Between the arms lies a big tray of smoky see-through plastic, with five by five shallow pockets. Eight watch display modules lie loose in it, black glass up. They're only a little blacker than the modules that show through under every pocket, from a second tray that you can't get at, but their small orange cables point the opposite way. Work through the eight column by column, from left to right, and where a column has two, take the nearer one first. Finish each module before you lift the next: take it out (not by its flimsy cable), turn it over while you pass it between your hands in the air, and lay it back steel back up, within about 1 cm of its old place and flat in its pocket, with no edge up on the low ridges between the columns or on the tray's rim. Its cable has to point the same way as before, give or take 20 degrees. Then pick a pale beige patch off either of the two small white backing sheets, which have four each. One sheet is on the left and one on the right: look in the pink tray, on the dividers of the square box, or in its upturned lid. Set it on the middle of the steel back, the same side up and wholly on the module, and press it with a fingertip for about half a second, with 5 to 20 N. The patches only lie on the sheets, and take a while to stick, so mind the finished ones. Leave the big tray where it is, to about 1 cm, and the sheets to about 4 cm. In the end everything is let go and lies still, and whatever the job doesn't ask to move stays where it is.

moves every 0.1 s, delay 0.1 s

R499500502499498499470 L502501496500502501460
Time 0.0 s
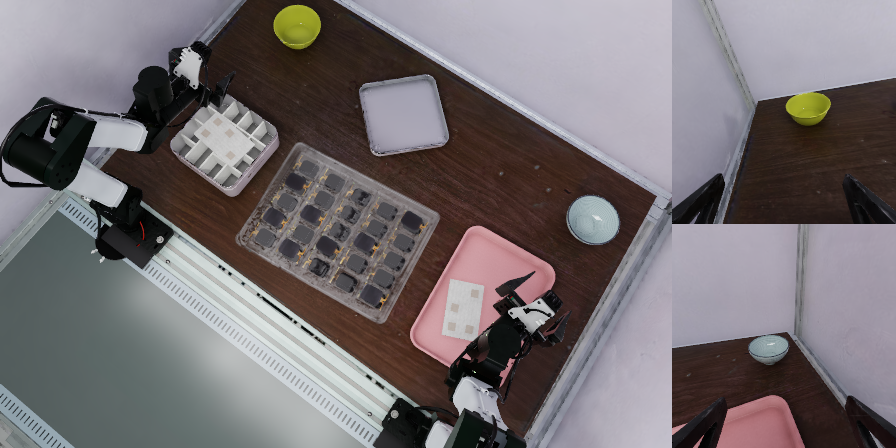C574 R605755291578511562562500422095 L436760423555522581579518441094

R497500504497497499469 L504501491499504502460
R493500509494493497480 L509503481499508505470
R489500514490489495500 L513503471498513508495
R485496519488485493500 L519503460498518511500
R483493523486482491500 L521506455497521514500
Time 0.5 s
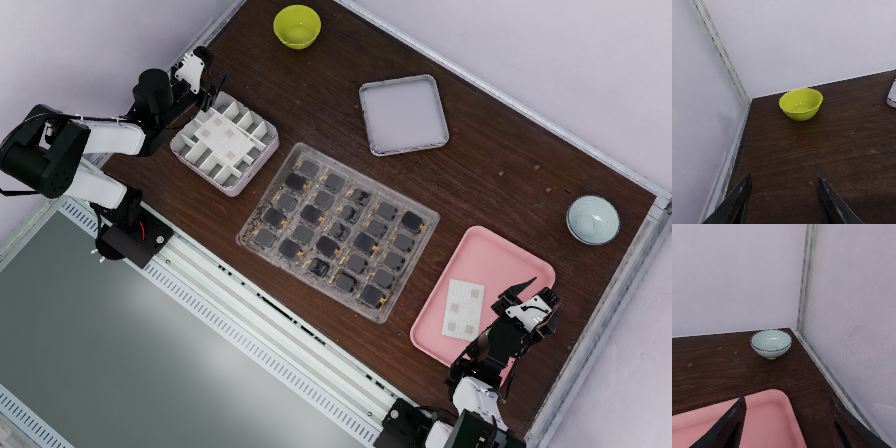C574 R603758292575515564566494425064 L437760418558525577575521437051

R486490521490485492500 L517510463497517512500
R485489523489484492500 L516517461495518514500
R484491524488483492500 L516520459494519515500
R486489521490485493500 L513517464495517513500
R485488523490484492500 L515511461496518512500
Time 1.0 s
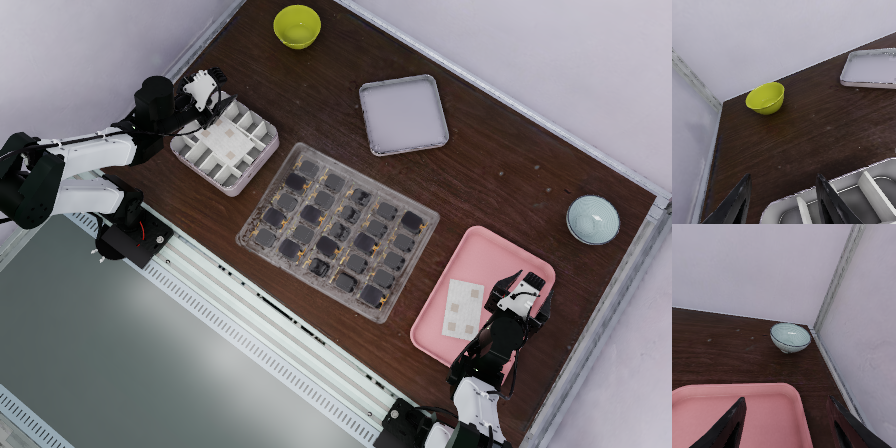C574 R599758297564521573576479439064 L444762405569535564557528423051

R483491523488483492500 L516511460496519513500
R485491521491485493500 L515508466496516511500
R483490520491483492500 L517504464497518511500
R481489519491482491500 L518500464498518511500
R484488517493484492500 L517497469499516509500
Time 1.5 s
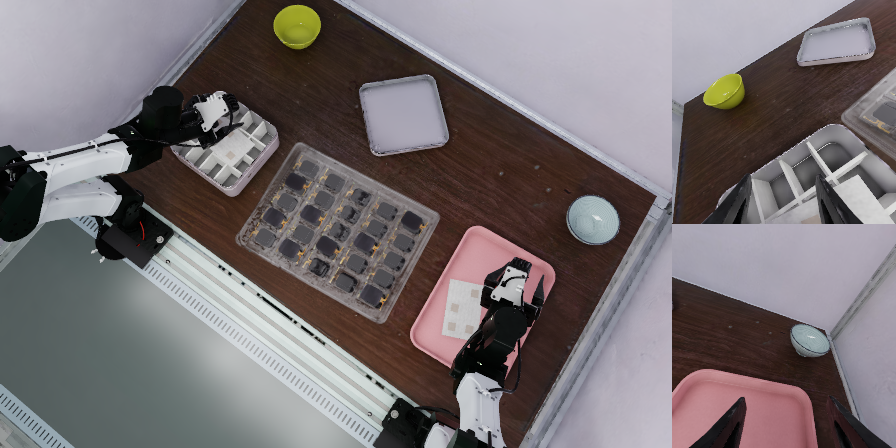C574 R594759303553529579583467456064 L448767391573549548538530412051

R481485518493482491500 L517497466499517509500
R479487517493481491500 L516499465498517510500
R481487515495483492500 L513497471499515509500
R478486516495481491500 L515497467499516509500
R476487515494480491500 L515498467498516511500
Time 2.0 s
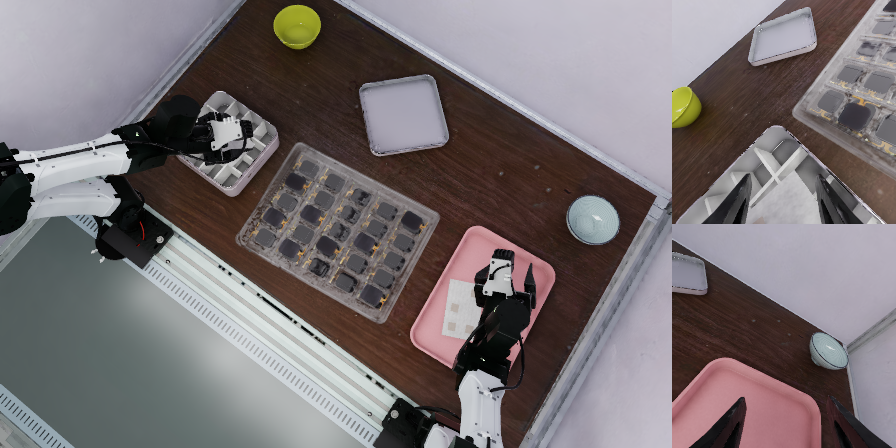C574 R588759307541535584587457476064 L454769378575559530514530406051

R480485514496482492500 L513498472499514509500
R478484515496481491500 L515499469499515510500
R476486515495479491500 L513502467499515511500
R479487513496482492500 L511501474499513510500
R477486513497480492500 L514500469499515510500
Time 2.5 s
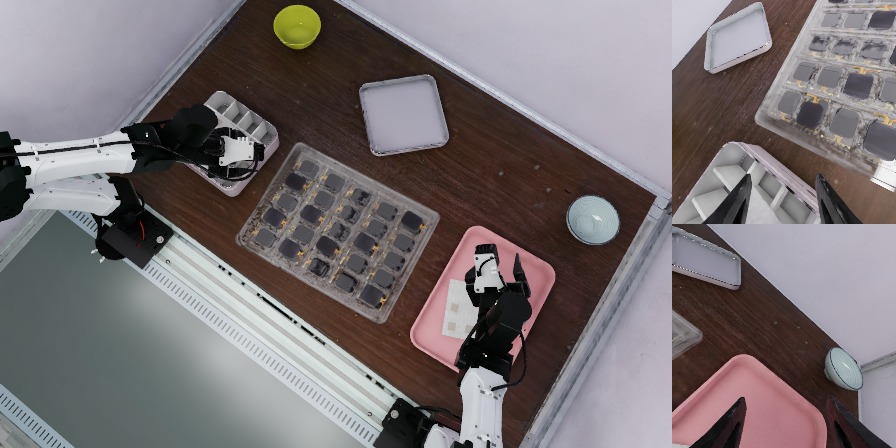C574 R582759310527541587586449498064 L459770365571569513492527404051

R475488511496479492500 L514501468498515511500
R478488510497482493500 L512499473499513509500
R475487510498479492500 L514500468499515510500
R472488508499477492500 L513501467498516510500
R476488507500480493500 L512499473499513509500
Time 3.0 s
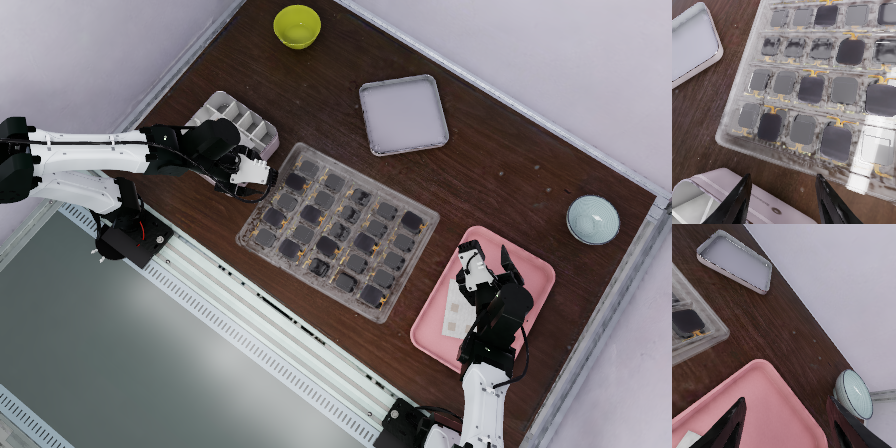C574 R575759312512546588581444518064 L463772353563578499472522407051

R473487507500478493500 L511503472498513510500
R470487506501476493500 L508506473497513511500
R466487505501472492500 L506513476497512512500
R463488504500470492500 L503519479496510513500
R462489503501469492500 L498522485496507512500
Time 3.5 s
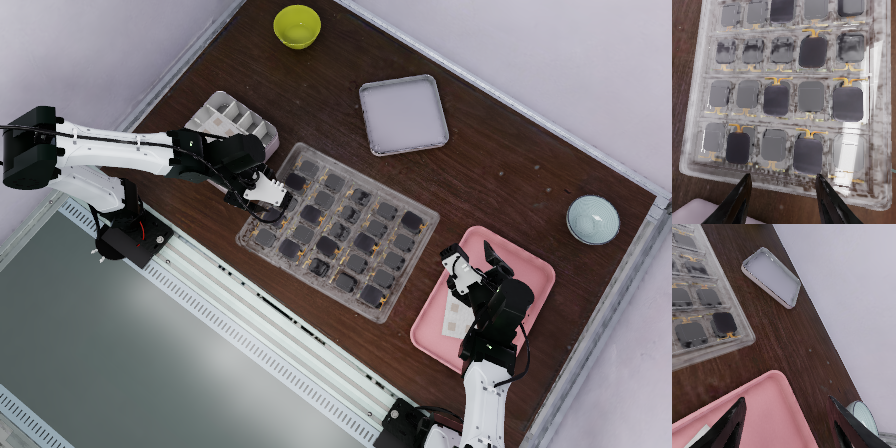C574 R567759313495549587570439538064 L467776344550586490456515411051

R461489502501469493500 L497521490496505511500
R460493498502469494500 L499511492497504506500
R460494495503469495500 L502502493497503502500
R460493493506468496500 L504495493498503499500
R461491492507469497500 L505494493498503499500
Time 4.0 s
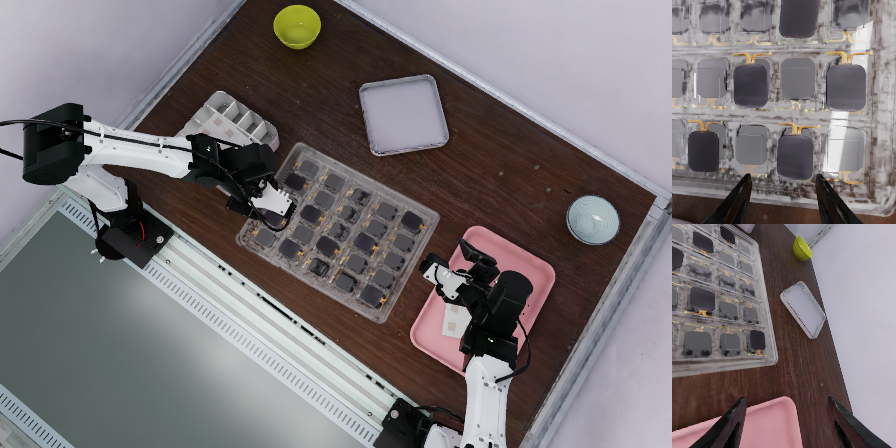C574 R555758312472550582549434557064 L464784342539591487453508412051

R469490495507475498500 L505494494498503499500
R472489495507477499500 L505493494498503499500
R474489495507479500500 L504494495498502499500
R475489495506480500500 L502497496
R478490496505483500500 L499500497
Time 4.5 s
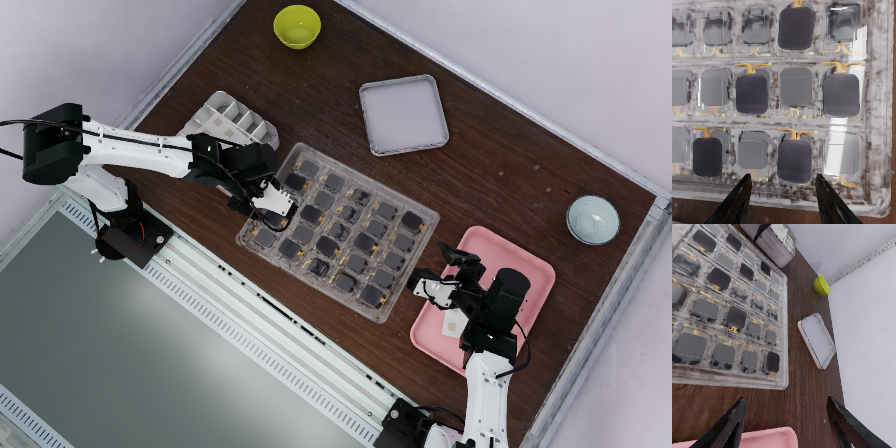C574 R547758309454547575532430564064 L466783341541590486452508413051

R480489497505485501500
R482490497504486501500
R482491496504487501500
R482491496504487501500
R483491496504487501500
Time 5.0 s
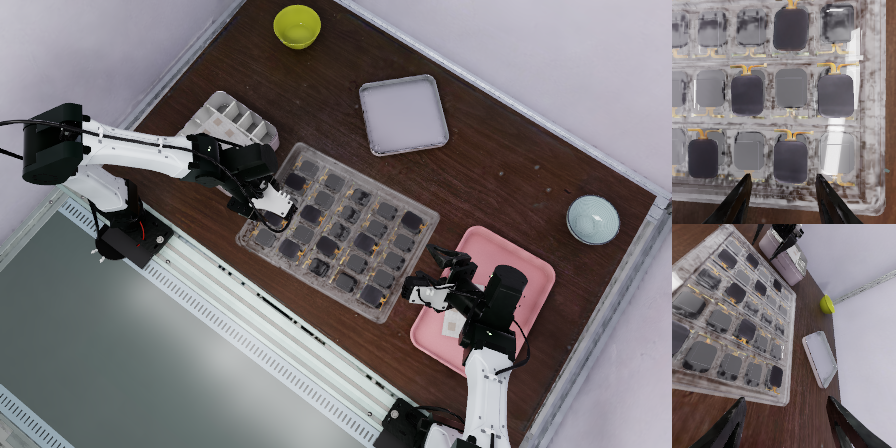C574 R542758308446546570522427565064 L466783340540590485451507413051

R486491497503489502500
R489491499502492502500
R491491499502494503500
R492491500502495503500
R493491500502495503500
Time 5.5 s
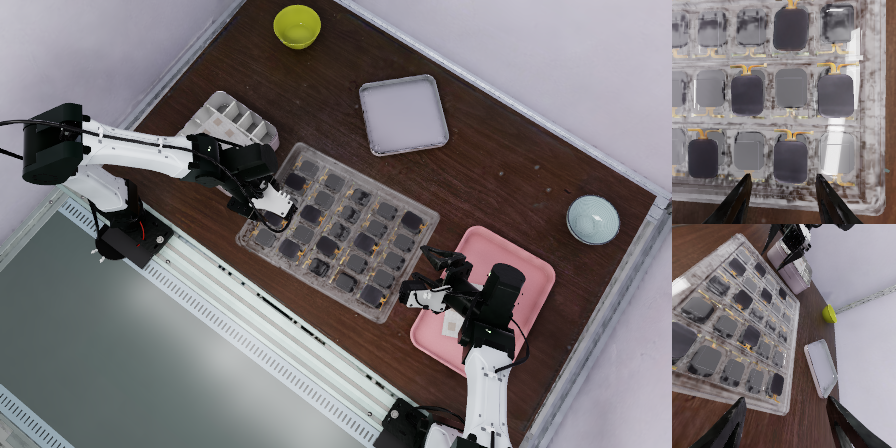C574 R540758307442545567517426565064 L466783340540590485451507413051

R493491500501495503500
R494492500501496502500
R496495500500497501500
R497499499
hold
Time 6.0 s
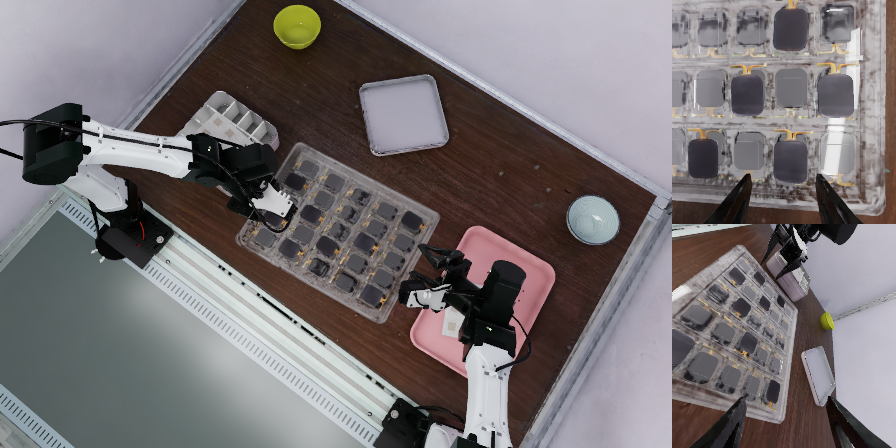C574 R539755307438543566516425564064 L466783340540590485451507413051

hold
hold
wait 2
L500504501500501502500
L500508501500502503500
L498512501500502504500
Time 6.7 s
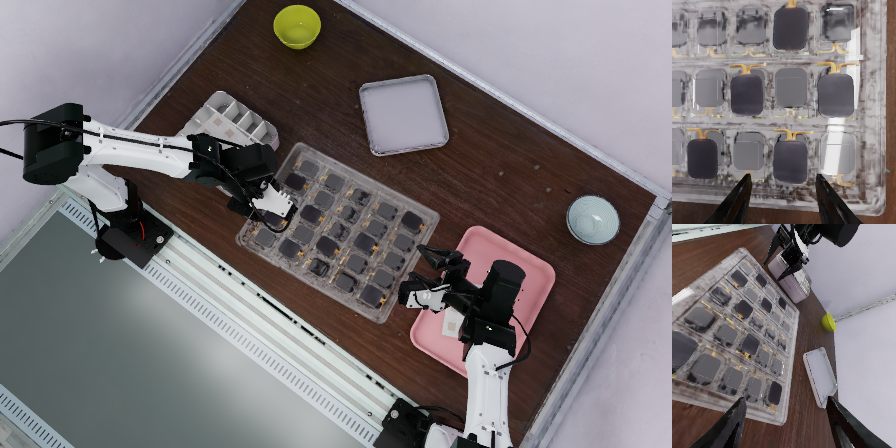C574 R538755307438543565516426565064 L466783340539591484451507413051

L497512500500501505500
L496511500499500504500
L496510500499500504500
L497507500
L497507500499500503500
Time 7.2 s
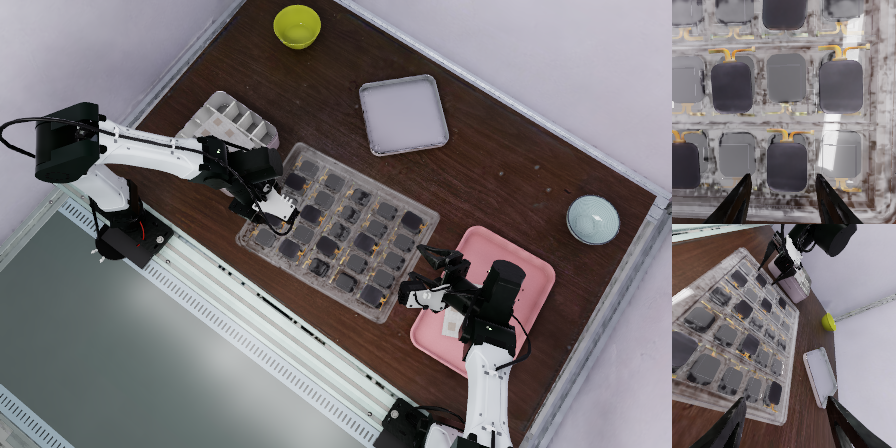C574 R538755307438543565516426565064 L464788340534593484449503414051

L497507500
L497506500499500503500
L497506500
L497506500499500502500
L498504500
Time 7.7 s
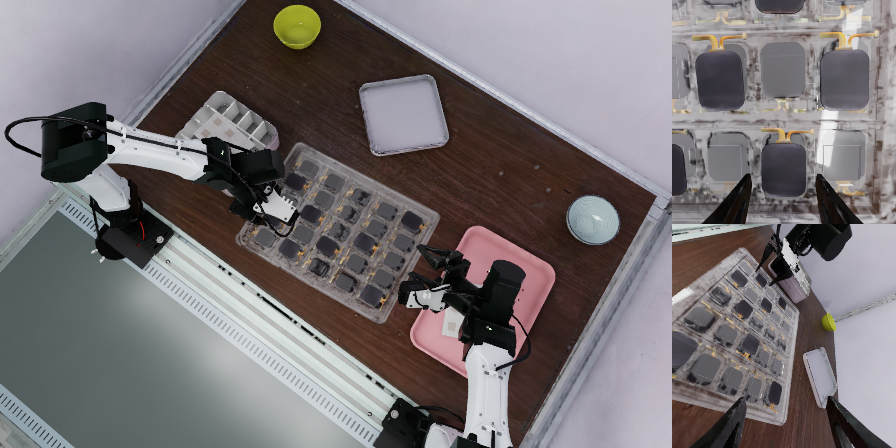C574 R538755307438543565516426565064 L464790340531594483449501414051

L498503500
L498503500
L498503500
L498503500
L498503500
L498503500
L498503500
L498503500500500501475
L498503500500500501475
L498503501501500501484
L498503503501500501493
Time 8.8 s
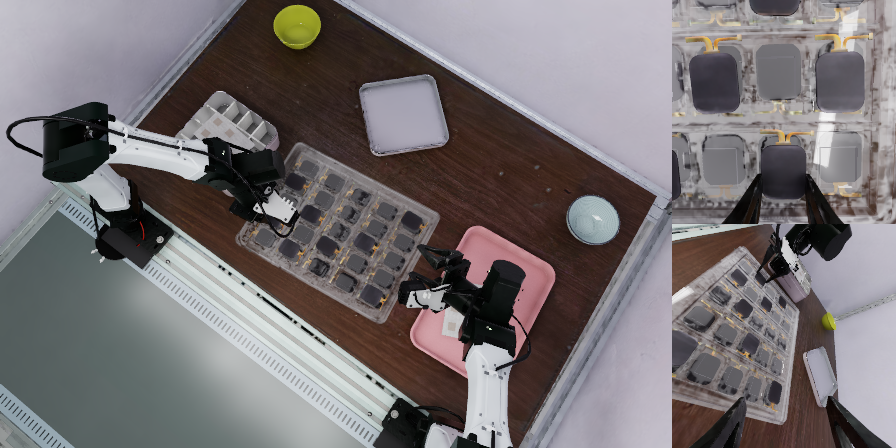C574 R538755307438544565516426565064 L464790339530593481449500414033

L498503503501500501493
L498503502501500501493
L498503502
L498503502
L499498502502500499490
L501493502502500497490
L505482503502499494490
L508471505501498490504
L513461504498496487500
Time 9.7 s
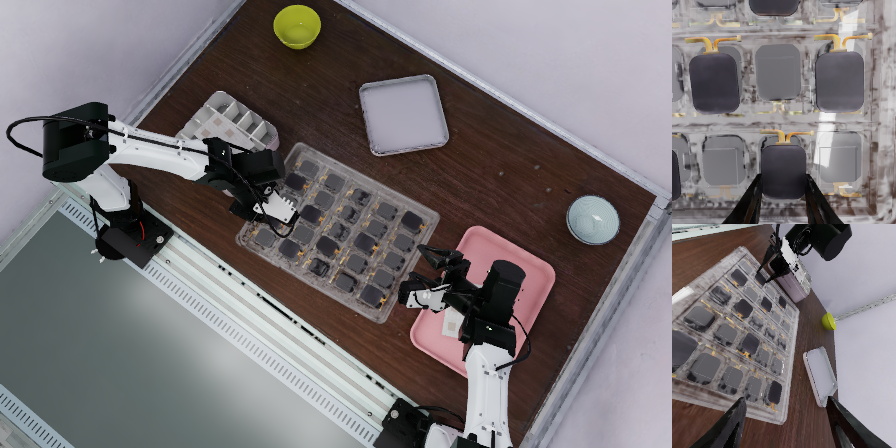C574 R538755307438544565516426565064 L464790339531593481448500414033

L517454503494494486490
L519459501487492490490
L521465497481490493504
L520471494476489497500
L517476491472489500490
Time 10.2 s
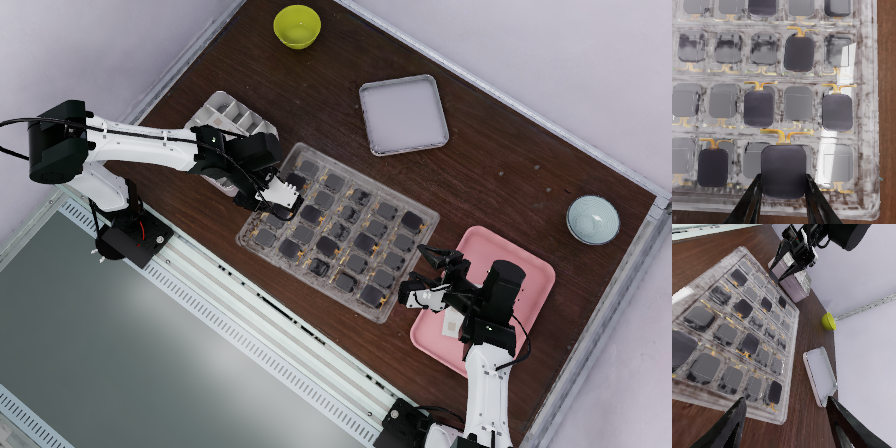C574 R538755307438544565516426565064 L470779341543587477454499411033

L516479490471489501490
L515478489470489501490
L516476488470489501504
L518474488469489500500
L519474489469489500490
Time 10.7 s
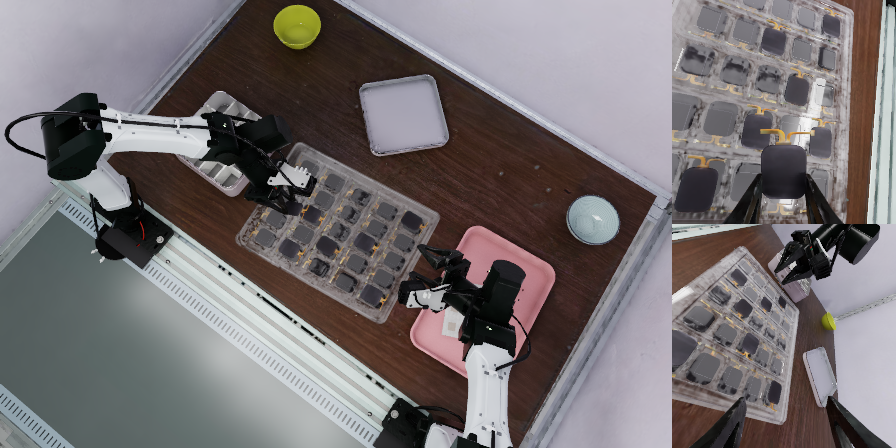C574 R538755307438544565516426565064 L476775339546578457466471410033

L519473490469489500490
R498499502502499500500 L522471491470489499490
R496499503504498500500 L524468492470489498504
R491498508508496500500 L524467493470490497500
R486498511511494500500 L524467493470490497490
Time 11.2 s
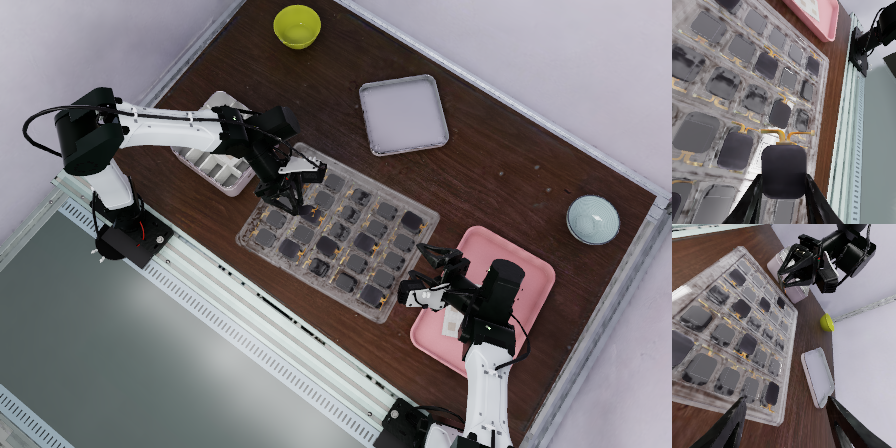C574 R538755308438542566515424563064 L482771337550564441481442421033

R480499515515491501500 L525467494470490496490
R476499516517490501500 L525467494471490496504
R473499516520488502500 L523468493471490497500
R473495517522488502500 L519471492470490498490
R473492517523487502500 L517474492470491499490
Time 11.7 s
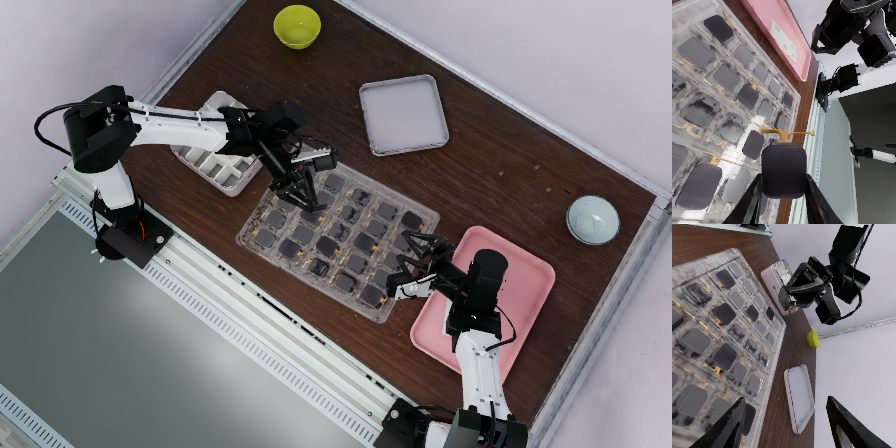C574 R531755315432532566507413549064 L490764335559543432490420441033

R474490517523488501500 L518473493470491499490
R473488516524487501500 L519470494470491498504
R474486516524488501500 L518469494472491497500
R482485512519491501500 L513471493479495496490
R485482512518492501500 L511471493481496496490
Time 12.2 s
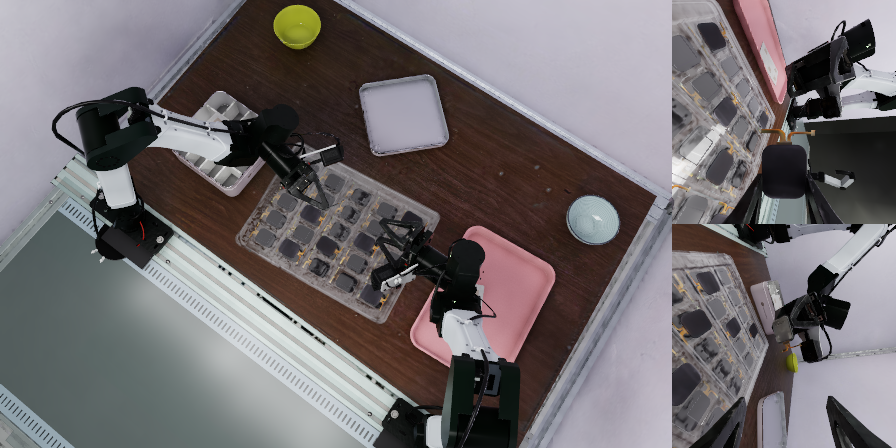C574 R521756323422517560501404528064 L497760335568523430501405469033

R487482510517493500500 L510472495483496496490
R487487510515493500500 L508476495484496497490
R488492506511494501500 L505481495487496497490
R491494504509495501500 L505482496489496497490
R492493503508495501500 L505483498491495497490
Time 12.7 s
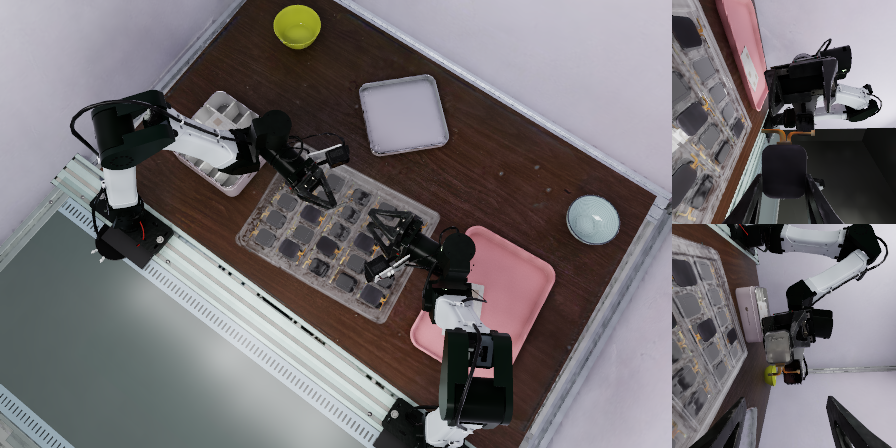C574 R516752327418507556499401510064 L500755333571510430501401487033

R492494504507496501500 L506484499492495497490
R492495504507496501500 L505486499492494498490
R492496504506496501500 L505486499492494498490
R494497503504497501500 L504488500493495498490
R497497501502498501500 L503489501495495498490
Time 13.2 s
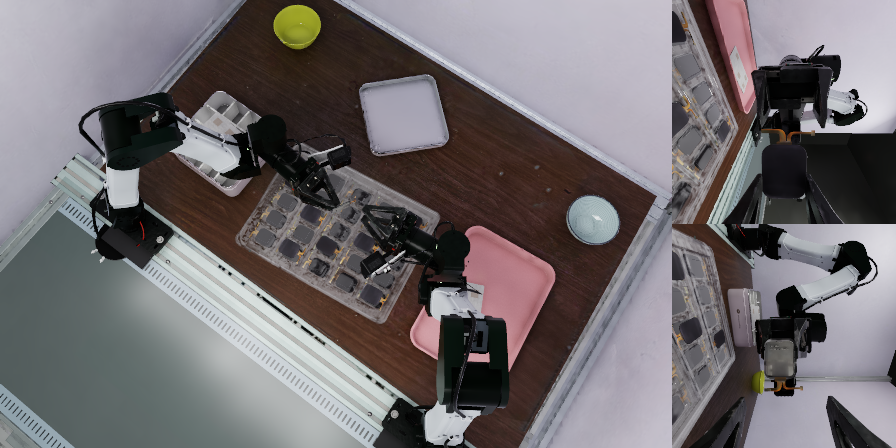C574 R513751330415502553498400500064 L502753332573503432502400497033

R499498499 L501491501497496498490
L501491501498496498490
L500492501499497498490
L500493500499497498490
L499493500500498498490
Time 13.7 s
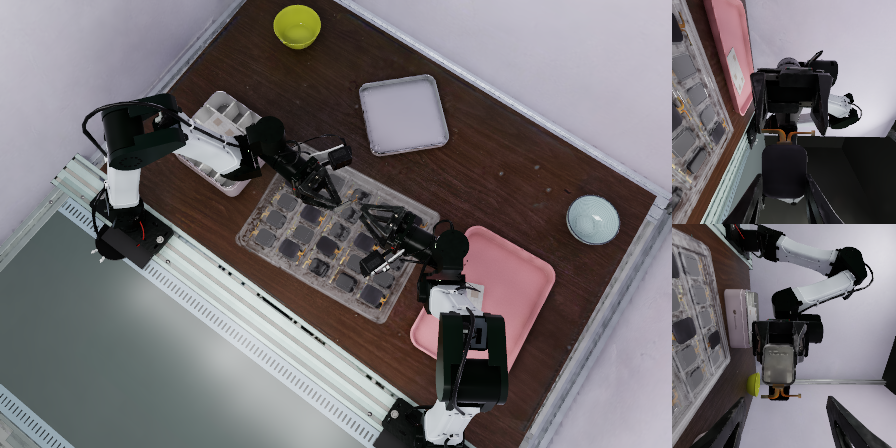C574 R512750330414500552498400498064 L503752332574502433502400500033

L500493500500498497490
L500493500
L500493500501500498504
L499494500
L499496500500500499490
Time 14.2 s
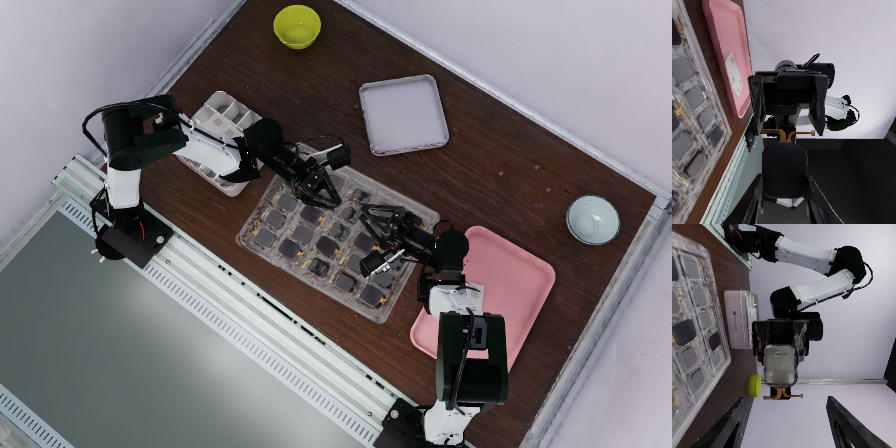C574 R512750330414500551499400499064 L503752332576500435501400501033

L499496500
hold
L500499500500500500504
hold
L500500500500500500490
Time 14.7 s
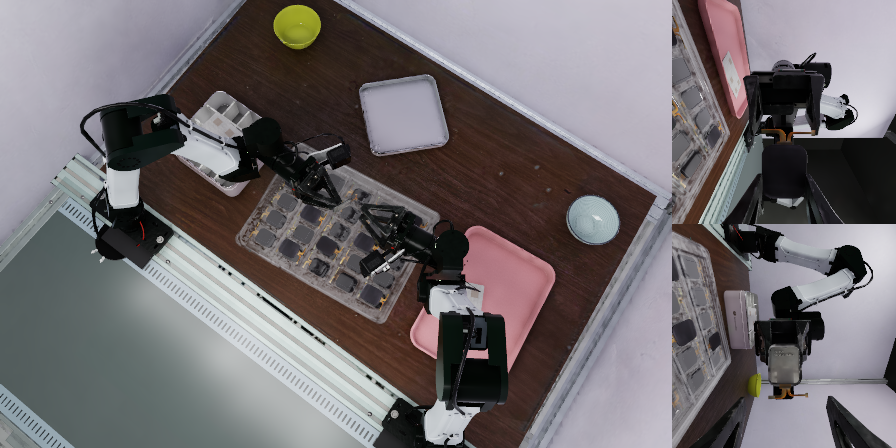C574 R512750330414500551499400499064 L503750332576500435500400500033

hold
hold
R499501501500500499490 L500501500500500500504
R497501501500500499490
R493501504500500499493 L500501500500500500490
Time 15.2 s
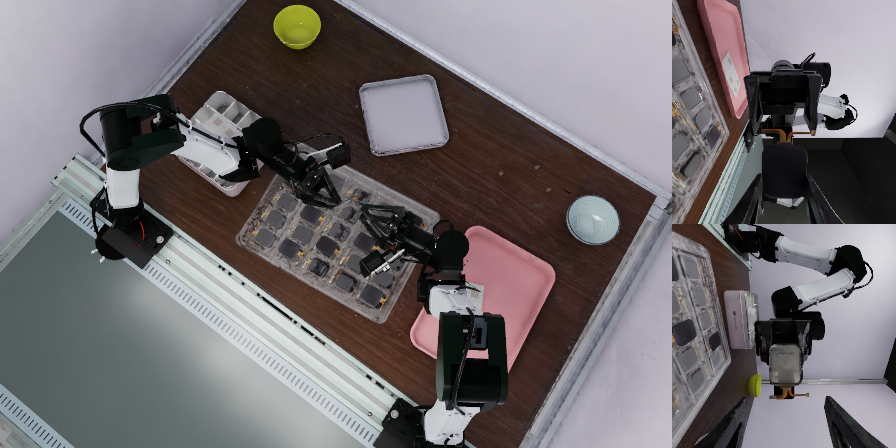C574 R512750330414500551499400499058 L503750332576500435500400500033

R489500506
R486500508
R487499510 L500501500500500500504
R490498511
R494499511 L500501500500500500490
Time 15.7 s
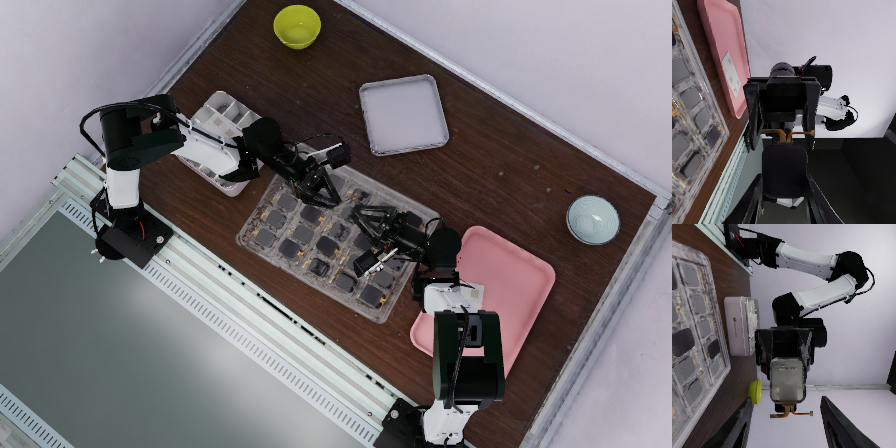C574 R508751330413500549499400499055 L503750332576500435500400500033

R494499511
R493499511
R491498511 L500501500500500500504
R493498509
R496498508 L500501500500500501490
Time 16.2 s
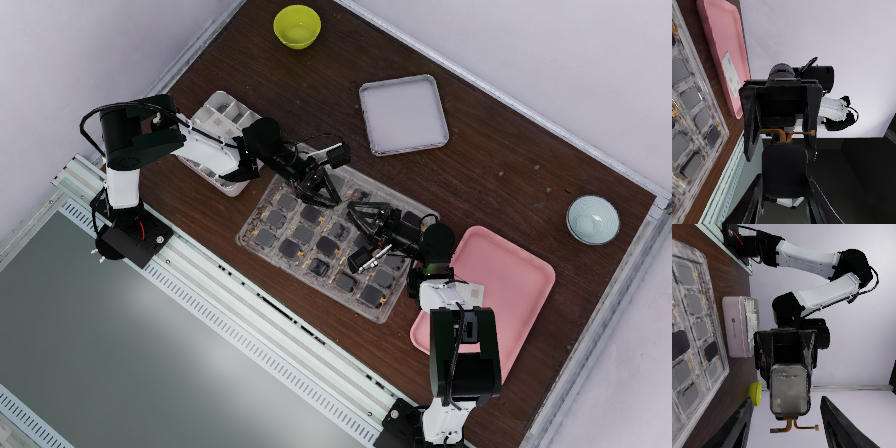C574 R506751332413500549499400500055 L503750332576499435499400500033

R498498507
R499498507
R499498507 L500501500500500501504
R499498505
R500499503 L500501500500500501490
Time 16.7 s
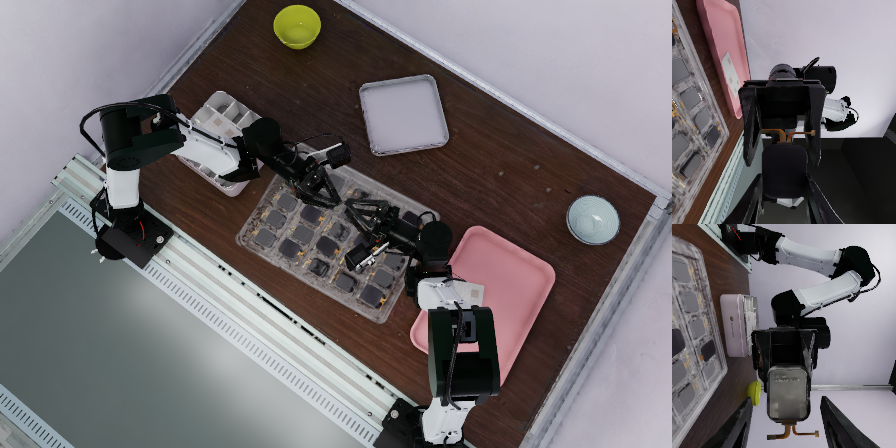C574 R505750333414501550499400499055 L503750332576499435499400500033

hold
hold
hold
L500500500500500500504
hold
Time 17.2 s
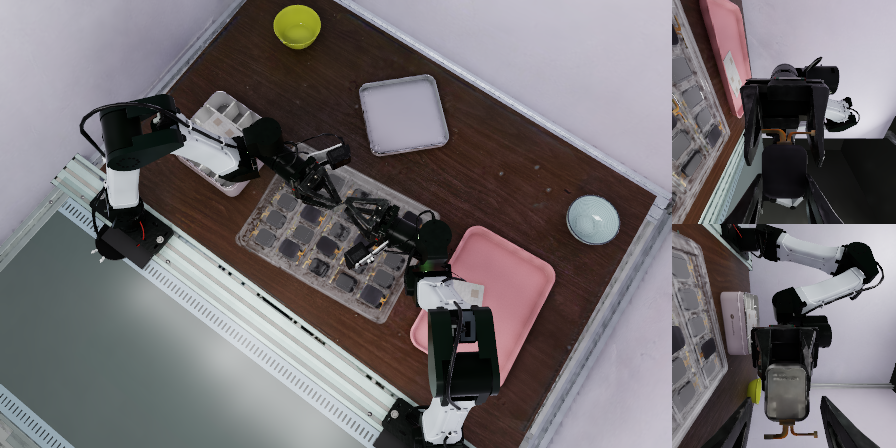C574 R505751334414501551498400499055 L503751332576500435501400501033

L500499500500500499490
hold
R500499500500500501471
R499499500500500501471 L500499500500500499504
R499499500500500501482
